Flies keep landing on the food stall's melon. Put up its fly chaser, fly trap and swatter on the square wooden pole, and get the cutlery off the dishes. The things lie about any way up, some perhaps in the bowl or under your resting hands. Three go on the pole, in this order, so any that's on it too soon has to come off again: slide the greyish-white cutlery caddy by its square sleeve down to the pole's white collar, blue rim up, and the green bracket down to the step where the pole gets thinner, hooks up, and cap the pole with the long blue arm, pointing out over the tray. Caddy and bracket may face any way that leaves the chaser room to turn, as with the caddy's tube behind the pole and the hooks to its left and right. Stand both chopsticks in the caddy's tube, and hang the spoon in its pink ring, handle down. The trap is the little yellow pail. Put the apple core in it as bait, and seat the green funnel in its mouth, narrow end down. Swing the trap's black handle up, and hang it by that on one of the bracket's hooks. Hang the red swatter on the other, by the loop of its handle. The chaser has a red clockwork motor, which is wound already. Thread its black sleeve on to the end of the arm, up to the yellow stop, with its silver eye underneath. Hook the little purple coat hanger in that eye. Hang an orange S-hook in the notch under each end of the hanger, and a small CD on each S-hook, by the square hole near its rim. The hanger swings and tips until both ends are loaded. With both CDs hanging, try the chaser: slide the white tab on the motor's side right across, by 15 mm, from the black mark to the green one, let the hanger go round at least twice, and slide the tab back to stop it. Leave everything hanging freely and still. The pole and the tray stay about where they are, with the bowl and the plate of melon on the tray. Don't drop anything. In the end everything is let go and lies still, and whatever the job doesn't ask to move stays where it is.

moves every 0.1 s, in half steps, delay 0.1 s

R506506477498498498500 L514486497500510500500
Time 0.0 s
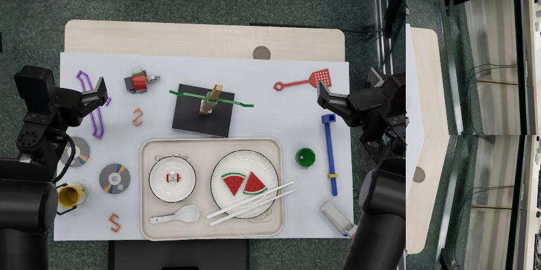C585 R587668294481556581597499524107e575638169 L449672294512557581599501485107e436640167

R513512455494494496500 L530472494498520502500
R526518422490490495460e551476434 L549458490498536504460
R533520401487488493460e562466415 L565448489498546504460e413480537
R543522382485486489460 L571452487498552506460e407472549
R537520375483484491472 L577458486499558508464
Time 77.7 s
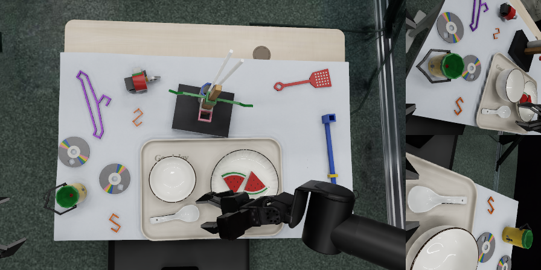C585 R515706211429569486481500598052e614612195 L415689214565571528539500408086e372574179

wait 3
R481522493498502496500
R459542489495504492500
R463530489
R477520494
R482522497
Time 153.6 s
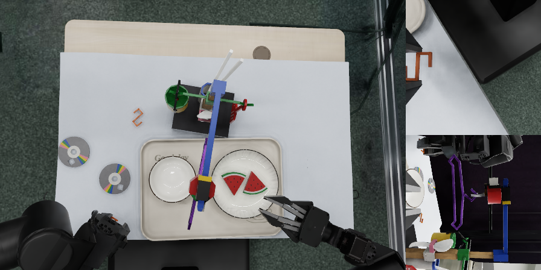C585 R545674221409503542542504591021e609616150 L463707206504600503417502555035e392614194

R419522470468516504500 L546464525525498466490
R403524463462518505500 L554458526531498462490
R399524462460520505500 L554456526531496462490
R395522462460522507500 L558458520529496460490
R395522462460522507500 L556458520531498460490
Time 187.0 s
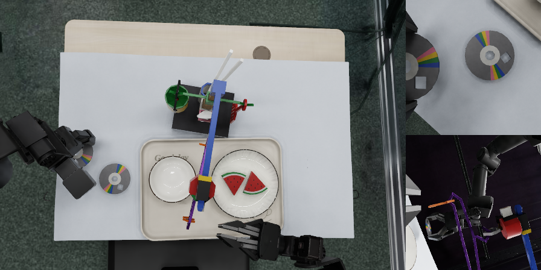C585 R523680206405483528522528593013e592628148 L441708250510599488426500433080e394615195

L571474517472460474490
L573474516472458472490
L575472516472458470490
L573474512470458472490
L573476510470458472490
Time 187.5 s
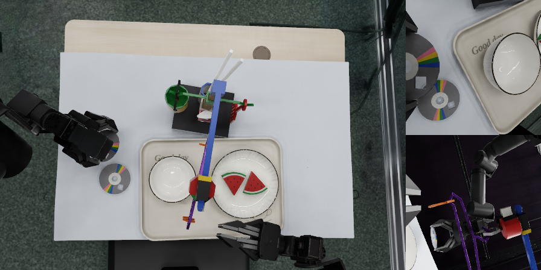C585 R523680206405483528522528593013e592628148 L460701253542586473455494411080e402621198

L575474508470458470490
L575474506468458470490
L577474504468458472490
L579472504468458472490
L580470502468460472490
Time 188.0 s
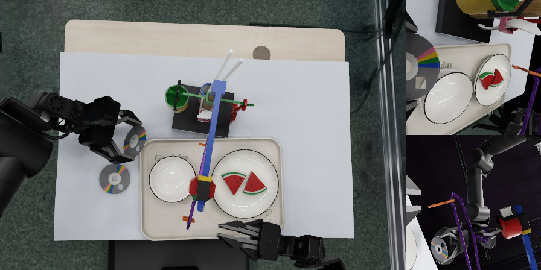C585 R523680206405483528522528593013e592628148 L478694255571565473486475404080e409628196

L582472502468460472490
L586470499468460474490
L586470497468460474490
L576472496474466478490
L564478495477472484490
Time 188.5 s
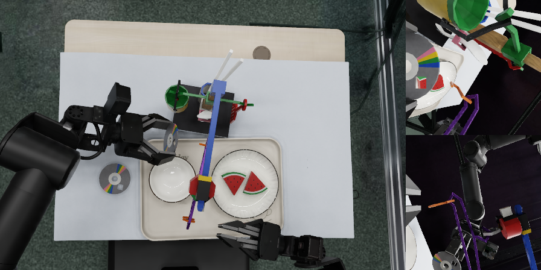C585 R523680206405483528522528593013e592628148 L502686256592537490513446417080e421635188

L546484496483480489490
L534488497489486493490
L516494499496492496490
L506496500
hold
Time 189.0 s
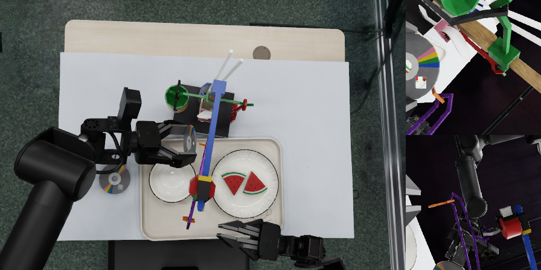C585 R523680206405483528522528593013e592628148 L511683255596529499519436426080e428638182

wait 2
L510502501500502500490
L518506499502504498490
L520510496
L516514495
L516514497
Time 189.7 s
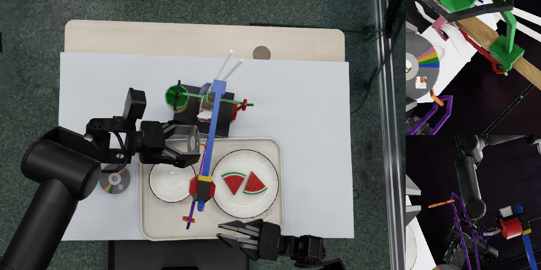C585 R523680206405483528522528593013e592628148 L513684254596528498518436425080e429639183

L516516497e497498514
L514516497e495496516
L510518495498502498490
L507520491
L505522486498502496490
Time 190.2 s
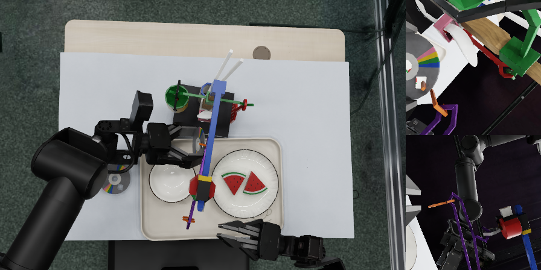C585 R523680206405483528522528593013e592628148 L516688254596528498517435426080e430639185

L501520482
L501518482
L499516484
L499510490e486496503
L499510490e484496505
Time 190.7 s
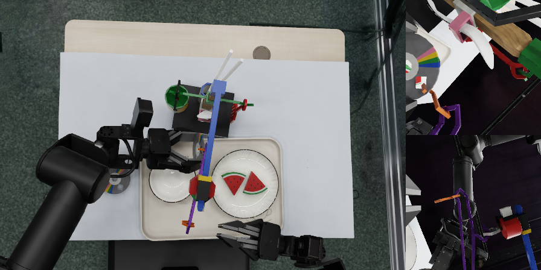C585 R523680206405483528522528593013e592628148 L516692251597526498516434426080e430639184

L497510488
L499512486
L499510486
L499508490
L500504496
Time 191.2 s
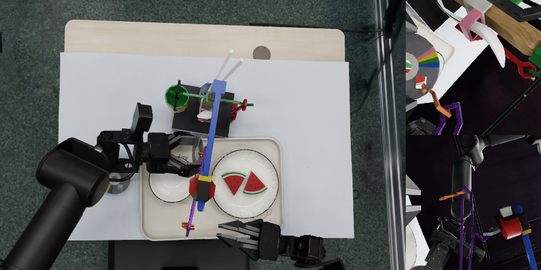C585 R523680206405483528522528593013e592628148 L516694249597526497515434426080e429639184

hold
L500504498
hold
hold
hold
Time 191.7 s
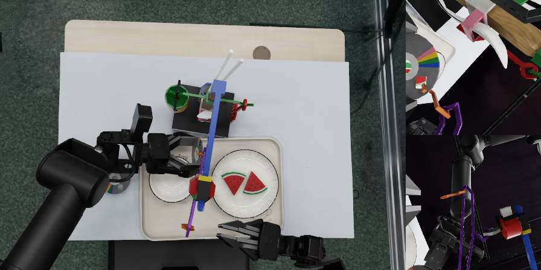C585 R523680206405483528522528593013e592628148 L516694248597526497516434426080e429639184

hold
hold
hold
L500500500502500500515
L500500500500500500515
L500500498500500500512
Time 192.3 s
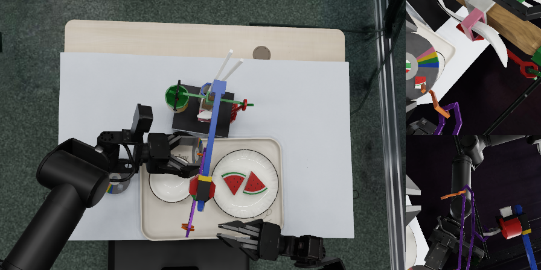C585 R523680206405483528522528593013e592628148 L516694248597526497515435426086e429639184

hold
hold
hold
hold
L482496499
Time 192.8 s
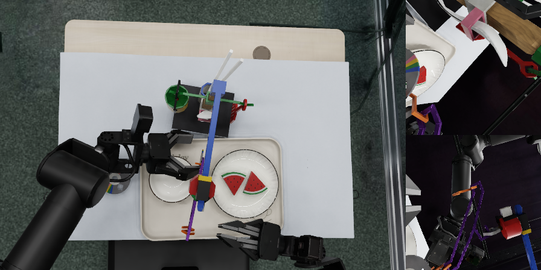C585 R523680206405483528522528593013e592628148 L516694248597526497515435426094e428638183

L464490501
L470494502
L474494504
L474492502
L472494504
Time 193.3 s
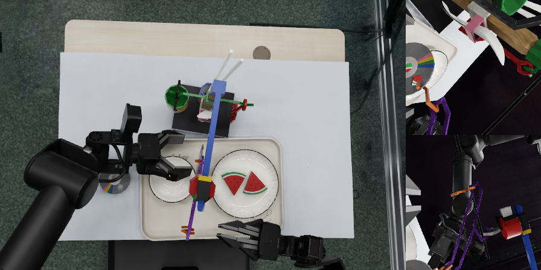C585 R523680206405483528522528593013e592628148 L510692248597526497515435426094e424637182

L478494502
L482496501
L484496501
L484496501
L484496501
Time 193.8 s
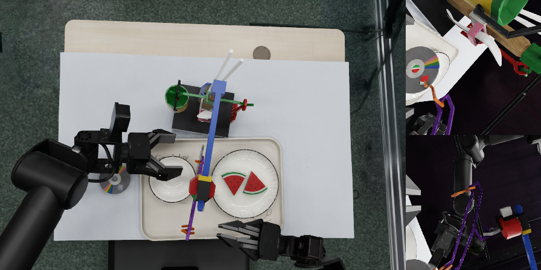C585 R523680206405483528522528593013e592628148 L505691248597526497515435426094e421637182

L484496503
L490498503
L496500502
hold
hold
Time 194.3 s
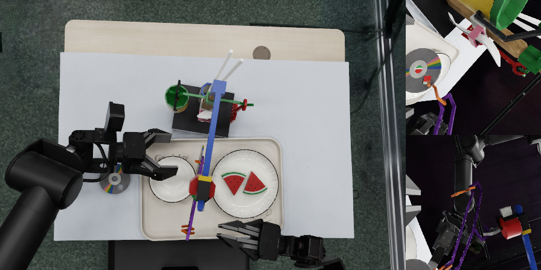C585 R523680206405483528522528593013e592628148 L503691249597526497515435426094e419636182

L490504497504508506500
L481508491511514513500
L469512490520524523506
L463514485526534528506
L457516485531538532505
L454518481533542534500
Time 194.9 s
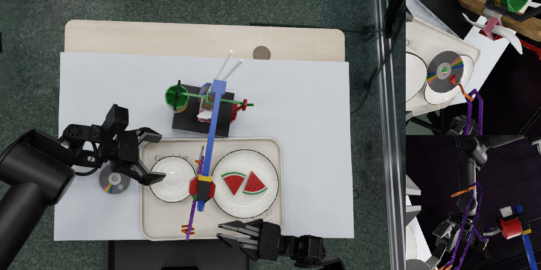C585 R523680206405483528522528593013e592628148 L495694245588545484510450414099e413632186

L452518480533542534500
L454518479533542534500
L454518479531542534500
L454516479531542532500
L454518481533542532500
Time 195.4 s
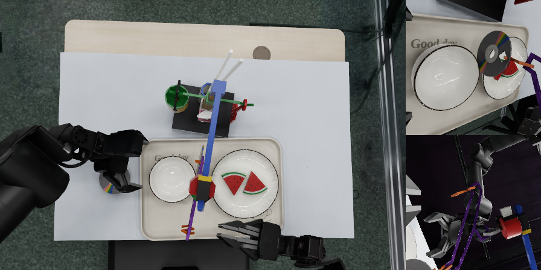C585 R523680206405483528522528593013e592628148 L482700240560576473486477404100e404625191

L454518479531542534500
L456518477531540534500
L454518479531540532500
L454518477529540532500
L456516479529540532500
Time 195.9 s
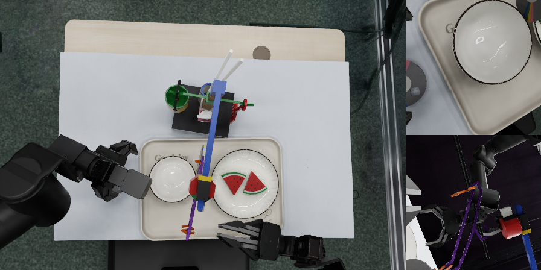C585 R523680206405483528522528593013e592628148 L468706236523596484455496411100e397620193

L464514481524534526500
L471512482520526521500
L479510488513518515500
L487506489507514512500
L494502496504506506500
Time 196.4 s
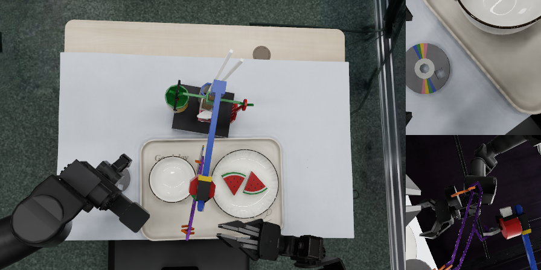C585 R523680206405483528522528593013e592628148 L460709232501600499435500424100e395618192

hold
hold
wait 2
L500530498
L500560498
L500552494
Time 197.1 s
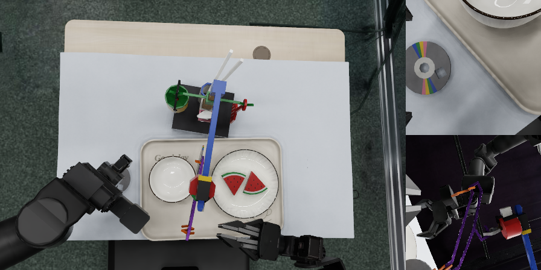C585 R523680206405483528522528593013e592628148 L460713233500600501433501425100e396619192

L500536496
L502532498
L502522496
L500512498
L502504500
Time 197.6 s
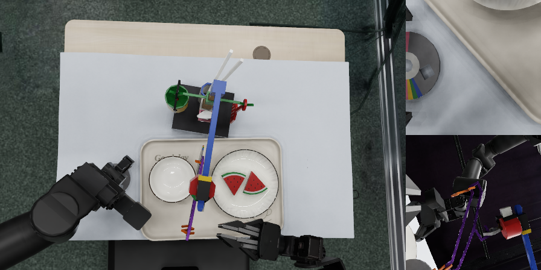C585 R523680206405483528522528593013e592628148 L459721232499600501433500425100e399622192

hold
L502500500498500498463
L502500500498500498463
L500500504500500500472
L498498500500500502484
